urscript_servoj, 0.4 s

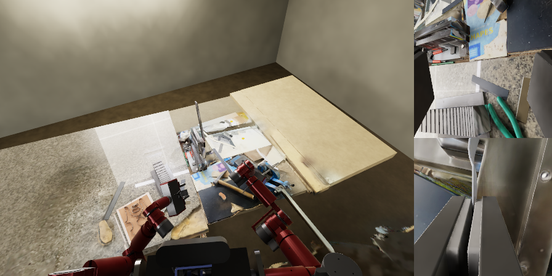R joints 160 -106 53 35 9 -96 -103, 573 -317 123, 27 -23 -94, -71 -70 -3, 2. L joints -108 -115 153 -114 21 101 30, 454 73 268, 64 -39 -66, -77 -23 -60, 50. Camera -94 -40 1230, 68 -2 -73, -7 -100 -4
servoj([2.7890, -1.8523, 0.9297, 0.6137, 0.1644, -1.6709, -1.7972]) # right
rq_move(248) # right
servoj([-1.8907, -2.0100, 2.6624, -1.9872, 0.3620, 1.7714, 0.5195]) # left
rq_move(92) # left

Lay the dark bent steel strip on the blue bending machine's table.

servoj([2.7914, -1.8428, 0.9477, 0.6043, 0.1616, -1.6805, -1.8403]) # right
rq_move(255) # right
rq_move(93) # left
